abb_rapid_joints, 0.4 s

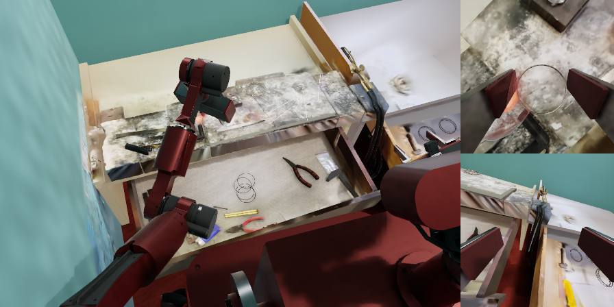R joints 74 -67 -79 -127 19 43 -7, 393 -423 415, 94 0 -34, 9 -96 25, 92. L joints -132 -114 115 -67 -4 94 7, 651 96 391, 26 -23 -94, -67 -74 0, 60. Camera -33 224 1233, 53 -14 -83, -25 -97 0
T_ROB_R: MoveAbsJ [73.9,-66.9,-79.0,-127.3,18.8,42.8,-6.9], vmax, fine, tool0;
T_ROB_R: g_MoveTo 91.9;
T_ROB_L: MoveAbsJ [-132.0,-113.6,114.6,-66.9,-3.5,93.9,7.5], vmax, fine, tool0;
T_ROB_L: g_MoveTo 60.0;

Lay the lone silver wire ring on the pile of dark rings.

T_ROB_L: MoveAbsJ [-133.4,-114.0,114.2,-68.8,-3.8,96.8,7.2], vmax, fine, tool0;
T_ROB_L: g_MoveTo 49.6;
